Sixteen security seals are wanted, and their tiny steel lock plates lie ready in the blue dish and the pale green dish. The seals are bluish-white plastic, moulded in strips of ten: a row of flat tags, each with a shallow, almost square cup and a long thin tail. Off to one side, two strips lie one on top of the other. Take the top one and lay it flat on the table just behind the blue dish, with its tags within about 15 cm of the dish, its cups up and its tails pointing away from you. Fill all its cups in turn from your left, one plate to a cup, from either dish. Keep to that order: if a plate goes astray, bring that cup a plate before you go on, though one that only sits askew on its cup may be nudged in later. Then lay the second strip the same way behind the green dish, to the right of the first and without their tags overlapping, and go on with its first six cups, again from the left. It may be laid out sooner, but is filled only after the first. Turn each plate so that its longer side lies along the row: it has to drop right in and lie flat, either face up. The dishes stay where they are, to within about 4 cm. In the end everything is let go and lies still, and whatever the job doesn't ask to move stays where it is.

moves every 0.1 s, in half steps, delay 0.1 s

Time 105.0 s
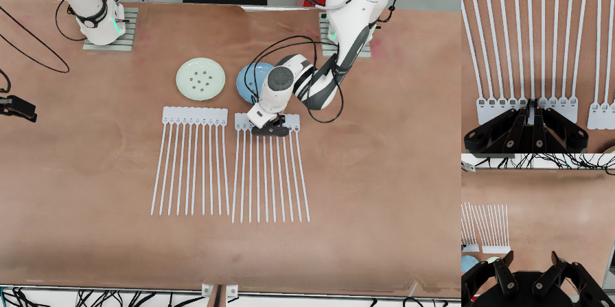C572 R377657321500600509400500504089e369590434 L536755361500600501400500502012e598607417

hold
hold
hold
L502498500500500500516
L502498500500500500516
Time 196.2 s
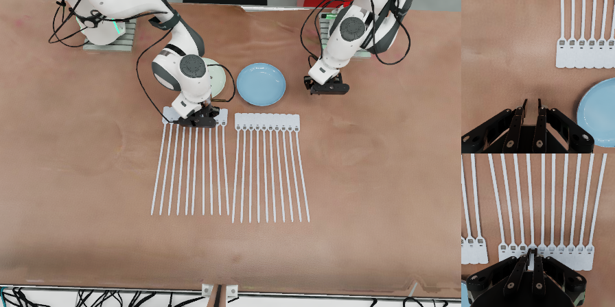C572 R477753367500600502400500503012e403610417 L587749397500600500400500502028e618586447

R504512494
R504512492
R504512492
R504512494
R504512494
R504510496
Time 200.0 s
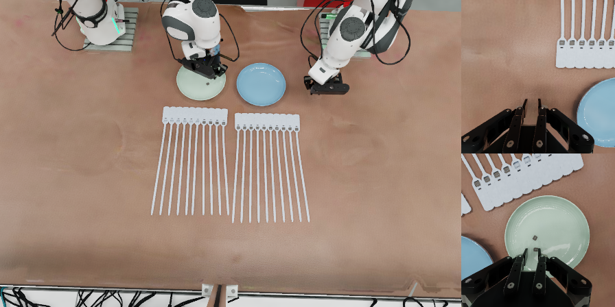C572 R484752416501600503410500544027e406600437 L587749397500600500400500502028e618586447

R490514506498506496500
R492514506498504496500
R494512506498504496500
R494510506
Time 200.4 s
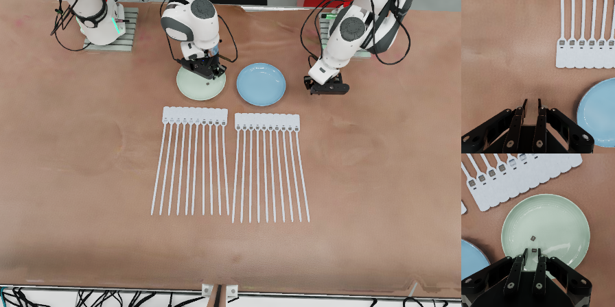C572 R484753416502600503411500545027e407600437 L587749397500600500400500502028e618586447

R494508506
R494508506
R494508504
R492508504
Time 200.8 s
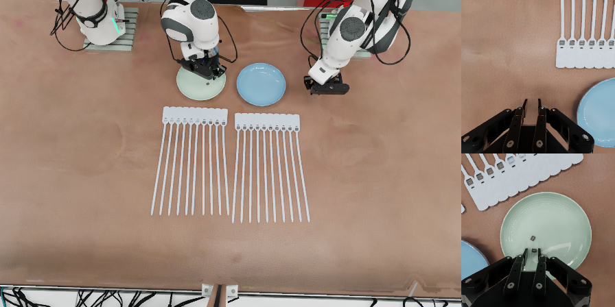C572 R484754417502600503411501546027e407601437 L587749397500600500400500502028e618586447

R494508502
R494506502
R494506502
R494506502
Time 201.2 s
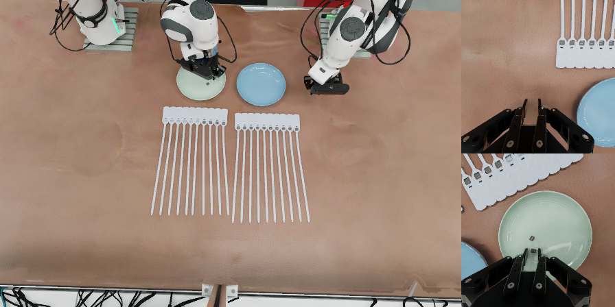C572 R483755417502600503411501546027e408601437 L587749397500600500400500502028e618586447

R494506502
R494506502
R494506502
R494504502
R494504502
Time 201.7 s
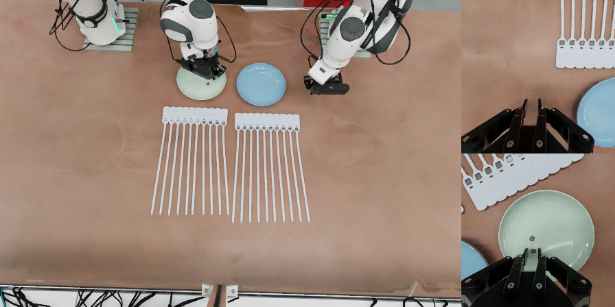C572 R484755417503600502411502546027e408601437 L587749397500600500400500502028e618586447

R494504502
R494504502
R494504502500500500484
R492504502500500500484
R492504502500500500484
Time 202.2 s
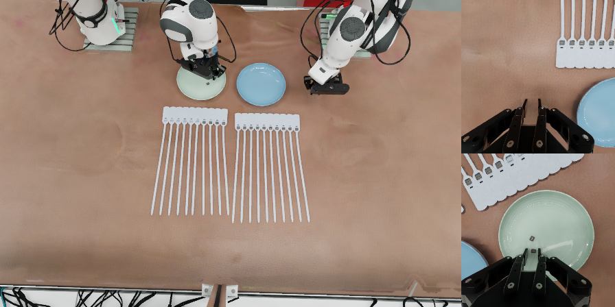C572 R484755417504600502411502546020e408601437 L587749397500600500400500502028e618586447

R488506504
R490504504
R488504504
R488490504
R488474504
R482452468500494502500
R473428432500486502500
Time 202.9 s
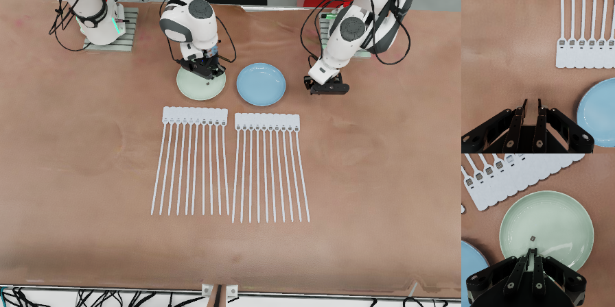C572 R484755417504600502411503546011e407601437 L587749397500600500400500502028e618586447

R463428380500470502500
R460436342500458502500
R460454324502450502500
R466470322502446502500
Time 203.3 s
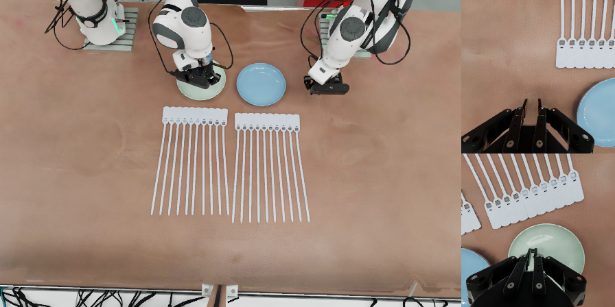C572 R478749399502600500405502532011e402599434 L587749397500600500400500502028e618586447

R478488344504452502500
R489504364504460502500
R501522400506470502500
R509532426504478502500
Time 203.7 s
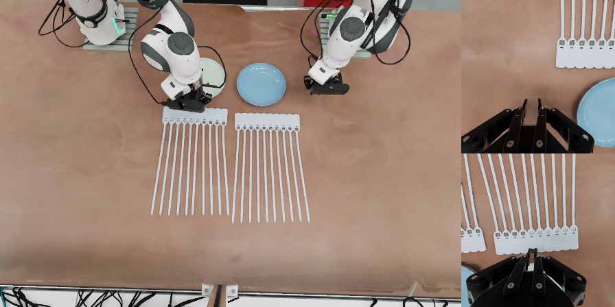C572 R470746375501600500401501511011e398601426 L587749397500600500400500502028e618586447

R514534454504486500500
R514528470504492500500
R514518478502494500500
R512508480
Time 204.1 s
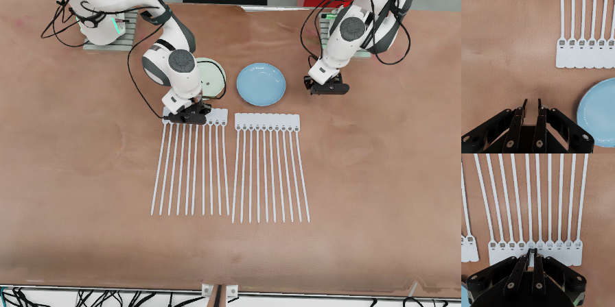C572 R470752369500600501400500505011e400606420 L587749397500600500400500502028e618586447

R512500482
R512496484
R512492484
R512492484
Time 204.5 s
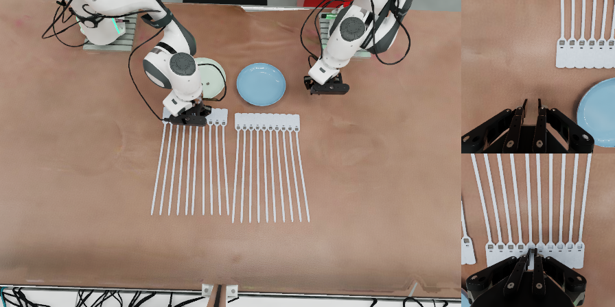C572 R470754369500600502400500505011e400608419 L587749397500600500400500502028e618586447

R510494486
R506498492
hold
hold
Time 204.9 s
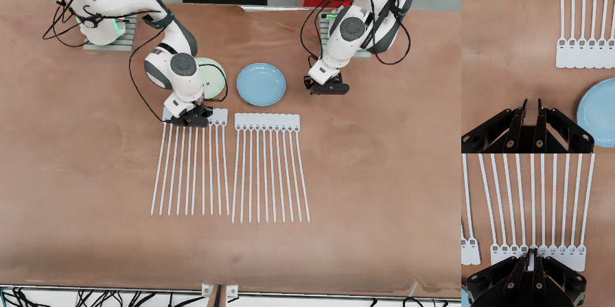C572 R472753367501600501400501503011e400608419 L587749397500600500400500502028e618586447

R496500502
R498498504
R500496504
R500496504
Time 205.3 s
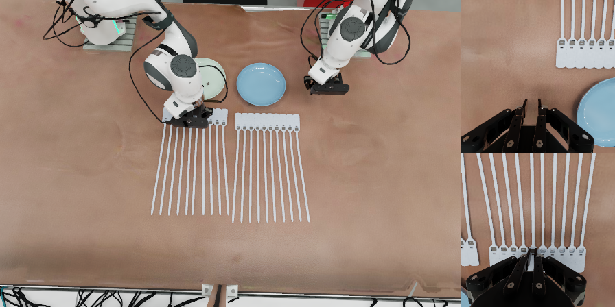C572 R471754366500600501400500503011e400608418 L587749397500600500400500502028e618586447

R502496504
R500496504
R500496502
hold
hold
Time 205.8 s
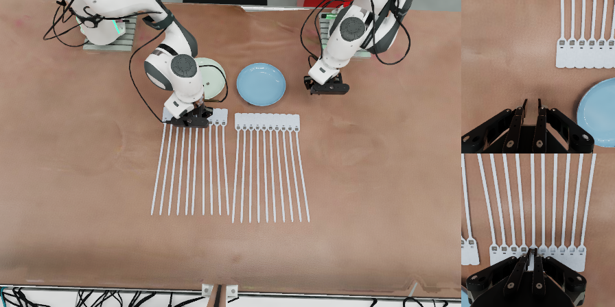C572 R472753367500600501400500503011e400608418 L587749397500600500400500502028e618586447

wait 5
R500502502e500500500
R498508502e502502498
R498510504e504504498
R498510502e502504498
R498510502
R498510502
R498510502
R498510504
R498510502
R498510502
R500508502
R500506500
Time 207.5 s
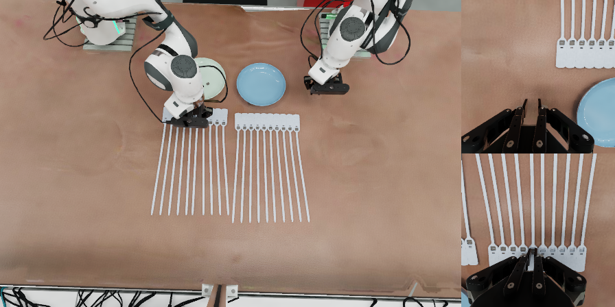C572 R471754367500600502400500503011e400609418 L587749397500600500400500502028e618586447

hold
hold
hold
hold
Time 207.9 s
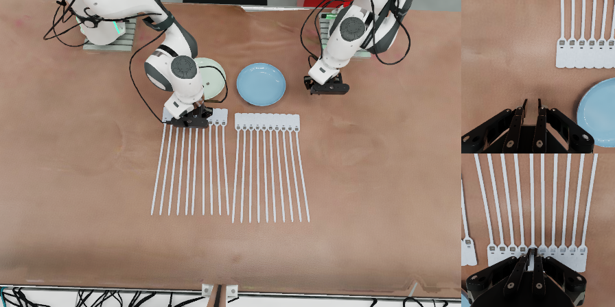C572 R471755367500600502400500503011e401609417 L587749397500600500400500502028e618586447

hold
hold
hold
hold
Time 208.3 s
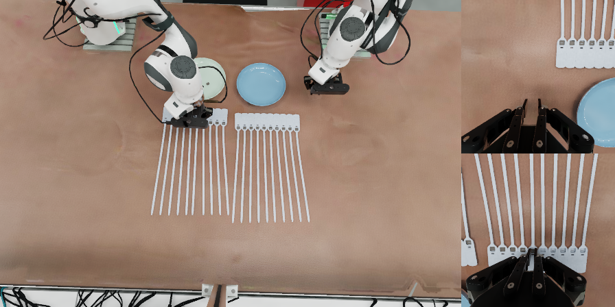C572 R471755367501600502400501503011e401609417 L587749397500600500400500502028e618586447

hold
R500498500500500500516
R500498500500500500516
R500498500500500500516
hold
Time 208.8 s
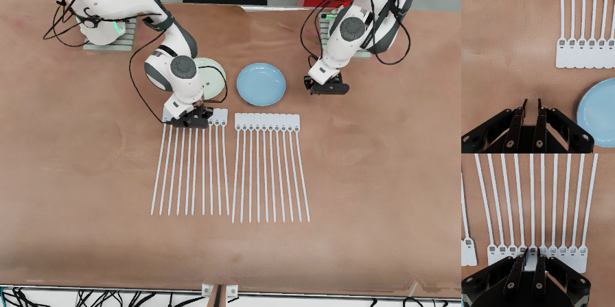C572 R471755367501600502400501503026e401609417 L587749397500600500400500502028e618586447

R500486502
R502474504
R508450536498484500500
R515428568498472500500
R519432616498450500500
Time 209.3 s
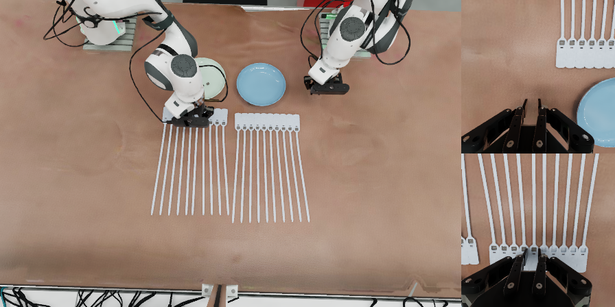C572 R473753368501600501400501501027e400608419 L587749397500600500400500502028e618586447

R517446648496436500500
R512464666496428500500
R510478666494426498500
R505496640496436498500
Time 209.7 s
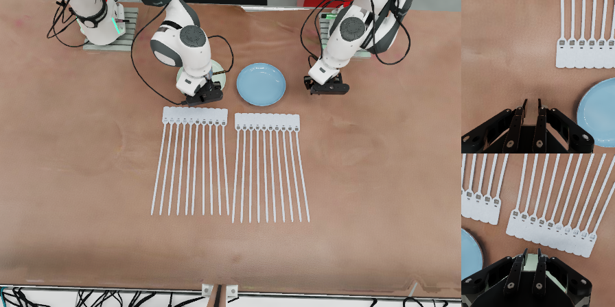C572 R479748389502600500404502471027e400602426 L587749397500600500400500502028e618586447

R501508612496448500500
R497516572496464500500
R496520544498476500500
R496518520498486500500
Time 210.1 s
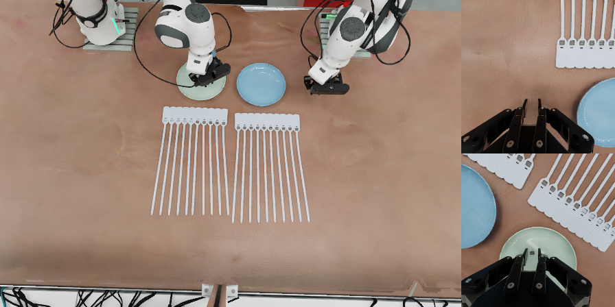C572 R481750407503600499414502449027e401600431 L587749397500600500400500502028e618586447

R498520506500492500500
R500518500
R502518500
R504516500
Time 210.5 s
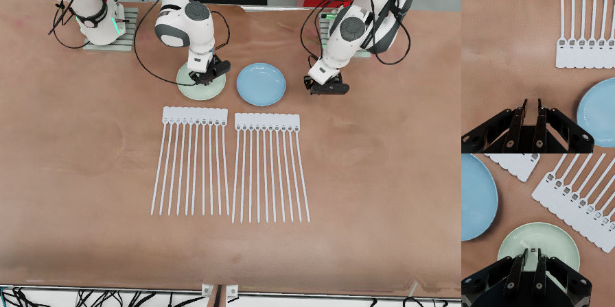C572 R480752409502600498416501445027e402601431 L587749397500600500400500502028e618586447

R504512500
R504510500
R506508498
R506508498
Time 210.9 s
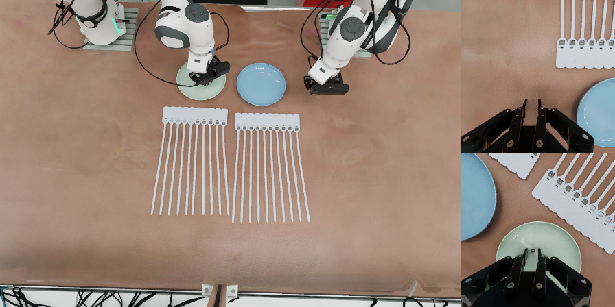C572 R480754409503600499417501445027e403601431 L587749397500600500400500502028e618586447

R506508498
R506508498
R506510498
R506510498
R506510498
R506508498
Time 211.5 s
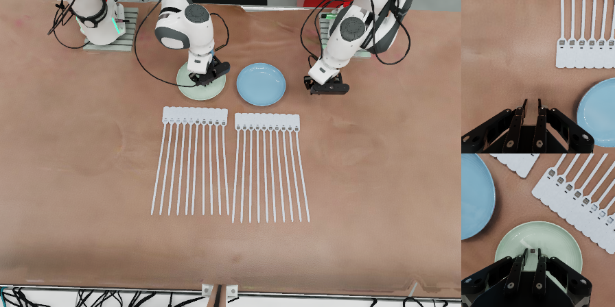C572 R480755409503600499417501444027e403602430 L587749397500600500400500502028e618586447

R506504498
R508504496
R508502496
R508502496
R506502496
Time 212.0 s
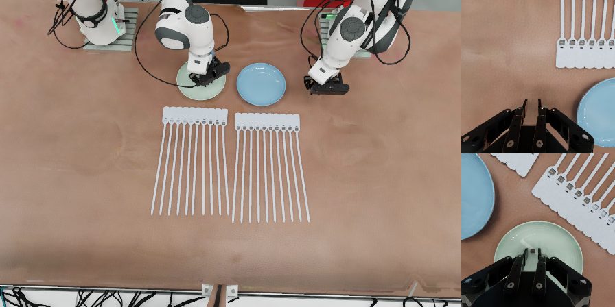C572 R480755409503600499417502445027e404602430 L587749397500600500400500502028e618586447

R504502498
hold
hold
hold
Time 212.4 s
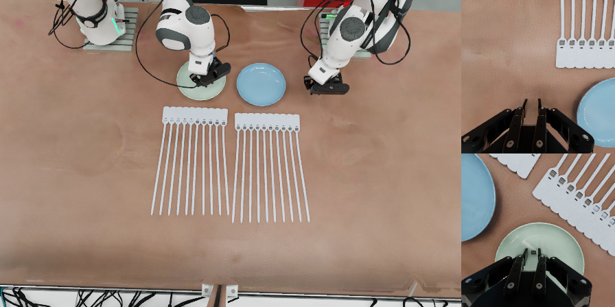C572 R481755409503600499417502445027e404602430 L587749397500600500400500502028e618586447

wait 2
R498502500
R498504500
R498504500
R498504500
R498506500
R498506500
R498506500
R498506500
R498506500
R498506500
R498506500
R498506500
R498506500
R498506500500500500484
R498506500500500500484
R498506500500500500484
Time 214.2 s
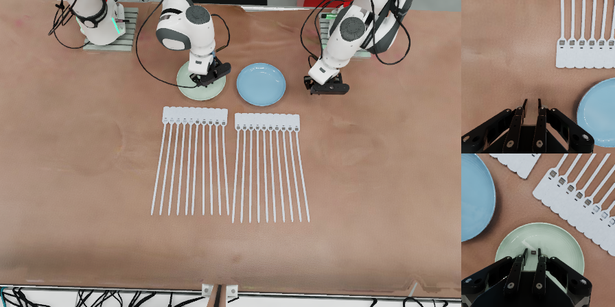C572 R481755409503600498417502445020e404602430 L587749397500600500400500502028e618586447

R496502504
R496502506
R494500506
R494488506
R494474506
R484448476502510500500
R473422446502518500500
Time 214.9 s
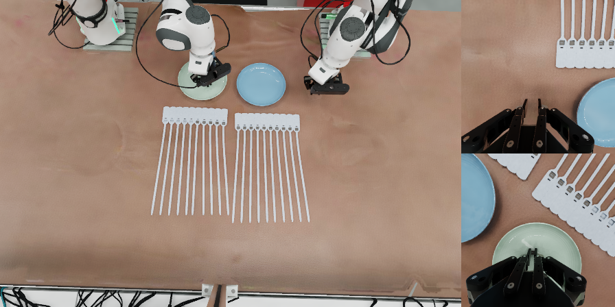C572 R481755408503600498417502445012e403602430 L587749397500600500400500502028e618586447

R457424400504540502500
R441434369504556502500
R433454355506568504500
R433470353506576502500
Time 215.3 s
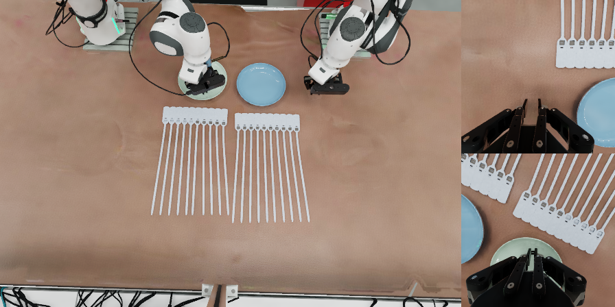C572 R476748393502600499407501463012e399600428 L587749397500600500400500502028e618586447

R445486373506566502500
R459500392506556500500
R477516428508538500500
R492528452508526498500
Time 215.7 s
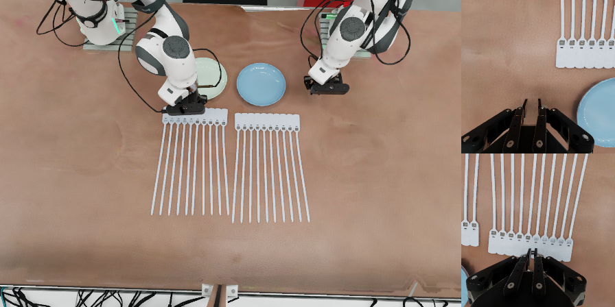C572 R466747371500600498400499495012e396601424 L587749397500600500400500502028e618586447

R502530476508516498500
R506526488508510496500
R508516496506506496500
R508508498504504496500
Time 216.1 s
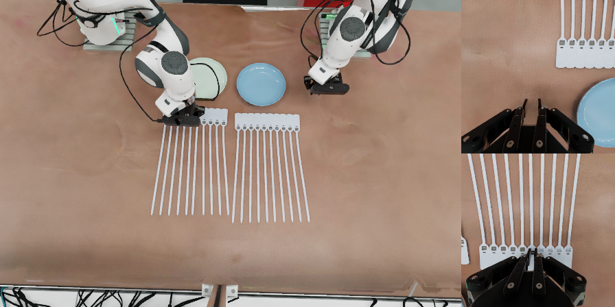C572 R464752366499600500400499502012e397605420 L587749397500600500400500502028e618586447

R508498500504504496500
R508494500502504496500
R508490502502504496500
R506490502
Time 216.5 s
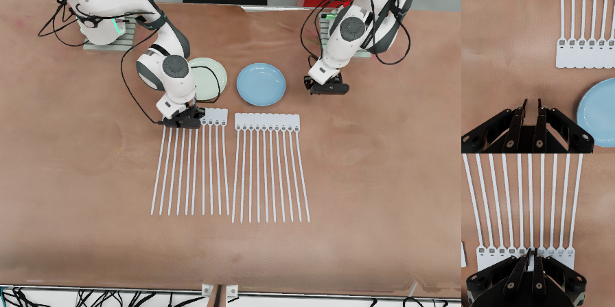C572 R464754366498600501400498502012e398607418 L587749397500600500400500502028e618586447

R506490502
R506490502
R506490502
R504492502
R502492504
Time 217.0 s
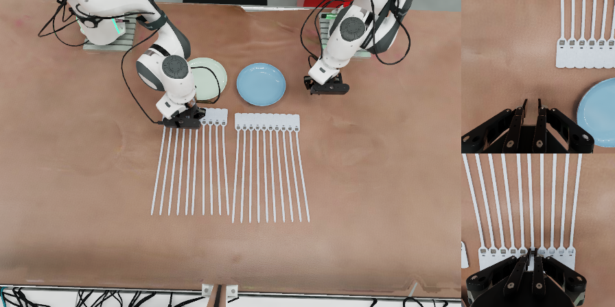C572 R465754366499600501400499504012e398607418 L587749397500600500400500502028e618586447

R500494504
R500494504
R498494504
R498494504
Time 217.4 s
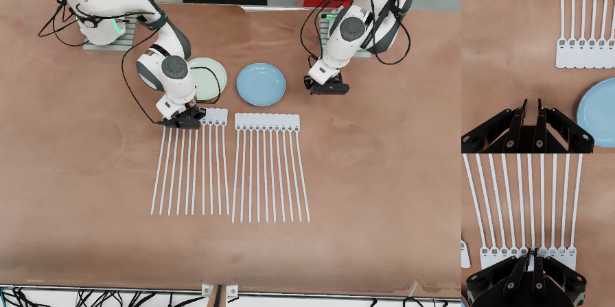C572 R465753366500600502400500505012e398607418 L587749397500600500400500502028e618586447

R498494502
R496494502
R496496502
R494496502
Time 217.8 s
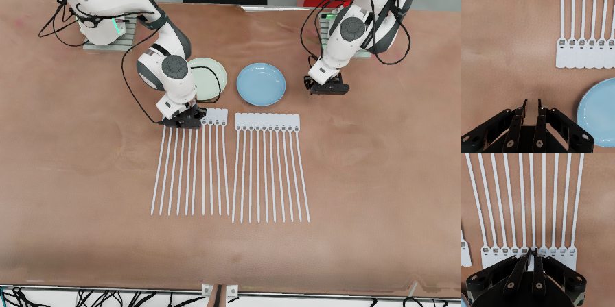C572 R466753366500600501400500504012e398607418 L587749397500600500400500502028e618586447

R494498504
R494500504
R494500504
R496500504
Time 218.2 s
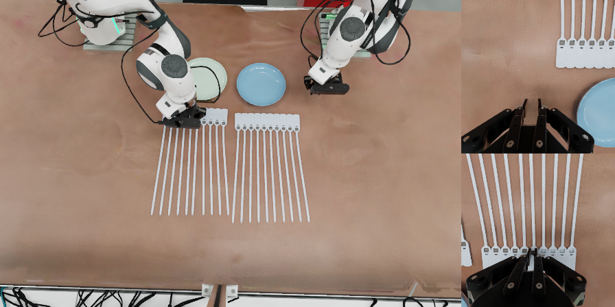C572 R465753366500600501400500504012e397606419 L587749397500600500400500502028e618586447

hold
hold
hold
hold
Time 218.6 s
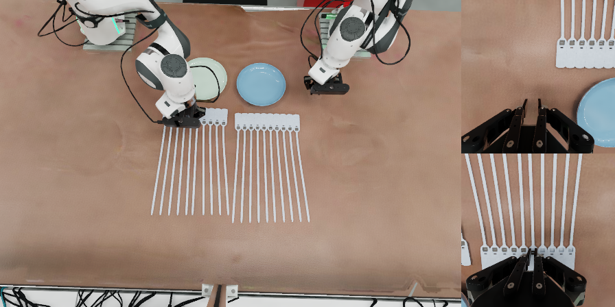C572 R465753366500600502400500504012e397606419 L587749397500600500400500502028e618586447

hold
R500506498e502502498
R500514498e506506496
R500518498e508510494
R502516498e508510494
R502516496
R504514494
R504514492
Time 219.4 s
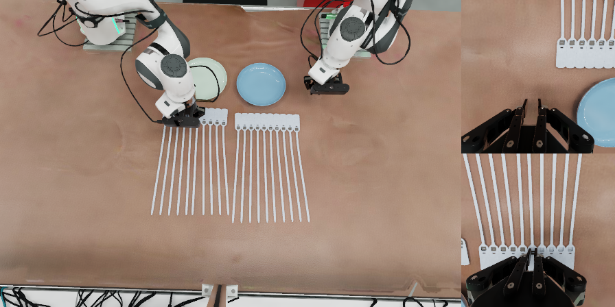C572 R465753367500600502400500504012e397606419 L587749397500600500400500502028e618586447

R504514492
R504514492
R504514494
R504514496
R506512498
R506508498
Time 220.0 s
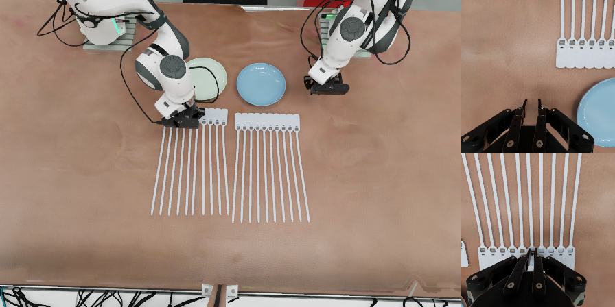C572 R464754366500600502400500504012e397606419 L587749397500600500400500502028e618586447

R506504498
R506500496
R506498494
R504498494
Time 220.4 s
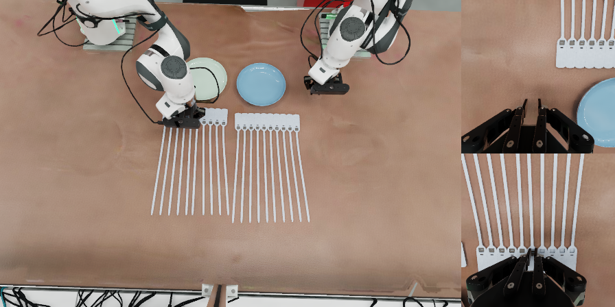C572 R465755367500600502400500504012e398607418 L587749397500600500400500502028e618586447

R502498496
hold
hold
hold
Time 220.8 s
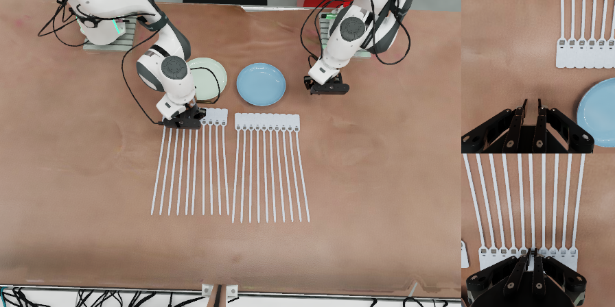C572 R465755366501600501400501504012e398607418 L587749397500600500400500502028e618586447

hold
hold
hold
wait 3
R500500500500500500516
